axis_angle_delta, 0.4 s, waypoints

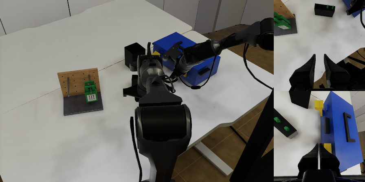R 419 -136 81, 55 -30 -78, 8 -91 40, 0. L 277 149 171, 30 -16 -94, -49 -87 0, 23. Camera -230 524 803, 61 -41 -68, -56 -83 0

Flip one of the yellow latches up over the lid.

right position: -0.2 -0.7 -0.4; rotation: -0.70 0.71 -0.08 1.7
left position: 0.0 0.0 0.0; rotation: 0.71 0.02 -0.71 0.3; gripper: 2.4
